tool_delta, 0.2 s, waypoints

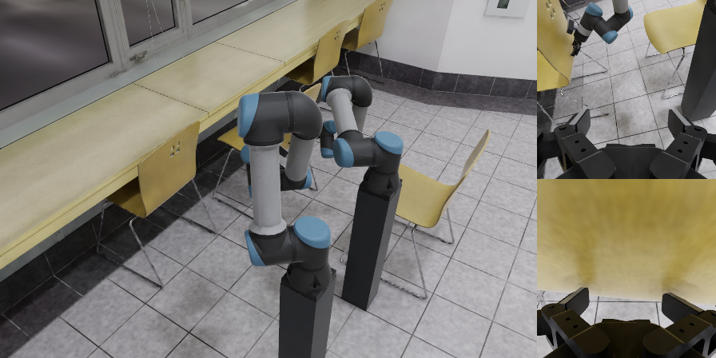R 143 1471 2214, -66 60 45, 57 0 82, 85. L 46 1126 1499, 37 69 62, 69 24 -68, 85. Camera 1249, 0 62 78, 100 0 0

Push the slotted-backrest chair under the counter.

R518503521500500500501 L500500500500500500501
